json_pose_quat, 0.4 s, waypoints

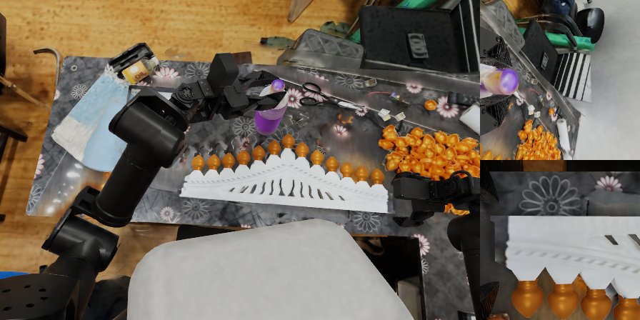R 301 -428 19, 0 17 -99, 100 2 0, 92. L 512 -47 256, 46 -81 -37, -87 -50 0, 32. Camera 159 12 903, 24 2 -97, 10 -99 0
{"right": {"position": [0.301, -0.428, 0.019], "rotation": [0.061, -0.697, -0.712, -0.061], "gripper": 0.092}, "left": {"position": [0.512, -0.047, 0.256], "rotation": [0.282, 0.717, -0.415, 0.485], "gripper": 0.032}}

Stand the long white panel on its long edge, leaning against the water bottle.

{"right": {"position": [0.301, -0.427, 0.012], "rotation": [0.062, -0.696, -0.712, -0.061]}, "left": {"position": [0.514, -0.044, 0.242], "rotation": [0.279, 0.719, -0.415, 0.483], "gripper": 0.000}}
